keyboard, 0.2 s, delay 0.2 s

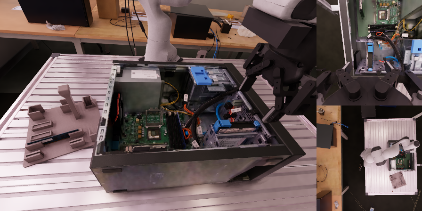R 221 202 217, -1 100 -4, -8 4 100, 85. Camera 445, 6 72 69, 100 -9 0

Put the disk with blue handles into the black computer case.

-
